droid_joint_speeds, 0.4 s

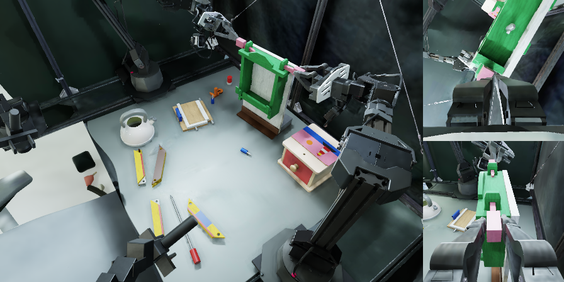R joints -64 -3 19 81 69 77, 264 -106 317, -15 96 -24, 99 16 -1, 15. L joints 59 -24 39 -81 46 -116, 227 150 312, 17 -95 -27, 82 29 -49, 0. Camera -311 -529 794, 35 55 -76, 84 -55 -1

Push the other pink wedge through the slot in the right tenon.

[0.00, 0.00, 0.00, 0.00, 0.00, 0.00, 1.00, -0.04, 0.03, -0.02, -0.01, -0.04, 0.01, 1.00]
